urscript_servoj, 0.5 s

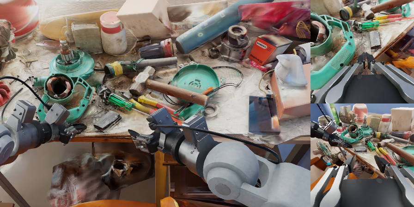R joints 9 64 -51 93 84 -27 23, 624 163 108, 61 61 -50, 71 -71 0, 59. L joints 127 43 -50 -74 -109 -5 24, 674 341 12, 63 -40 -67, -54 -84 0, 5. Camera 185 87 724, 64 5 -77, 8 -100 0
servoj([0.1657, 1.1219, -0.8926, 1.6184, 1.4582, -0.4782, 0.4028]) # right
rq_move(105) # right
servoj([2.2199, 0.7510, -0.8667, -1.2960, -1.9017, -0.0948, 0.4129]) # left
rq_move(241) # left

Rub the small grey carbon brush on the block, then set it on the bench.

rq_move(102) # right
servoj([2.1675, 0.7314, -0.8507, -1.3246, -1.8897, -0.0719, 0.4180]) # left
rq_move(212) # left
